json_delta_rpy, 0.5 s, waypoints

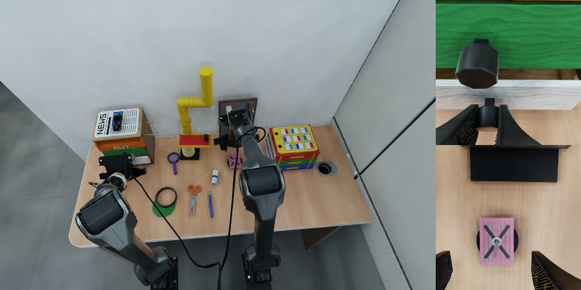R 401 -120 109, 17 0 -99, 4 -100 1, 69. L 376 301 64, 76 3 -65, 5 -100 1, 19. Camera -118 -34 916, 55 -2 -83, -7 -100 -2

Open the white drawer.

{"right": {"position": {"x": -0.3, "y": 0.6, "z": -0.6}, "rotation": {"roll": 0.1, "pitch": -0.1, "yaw": 0.3}}, "left": {"position": {"x": -65.3, "y": -4.1, "z": -0.2}, "rotation": {"roll": -0.3, "pitch": 0.0, "yaw": 0.1}, "grip": 0.13}}
